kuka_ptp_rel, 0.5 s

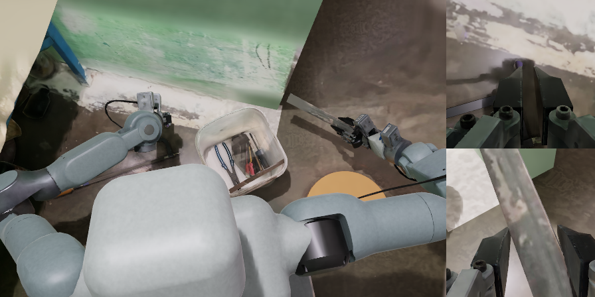R joints -73 4 -27 80 66 33 -21, 315 -483 195, 63 41 -65, 57 -82 2, 35. L joints 21 -56 50 -96 -104 22 -60, 454 61 155, 39 -9 -92, -12 -99 5, 8. Camera 20 -57 1451, 22 -4 -97, -19 -98 0

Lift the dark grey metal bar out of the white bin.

R: PTP_REL {A1 3.35, A2 11.30, A3 1.47, A4 -6.41, A5 0.20, A6 -5.54, A7 5.65}
R: GRIP(0.0)
L: PTP_REL {A1 0.08, A2 -3.15, A3 1.51, A4 3.93, A5 0.95, A6 0.66, A7 -0.37}
L: GRIP(12.9)
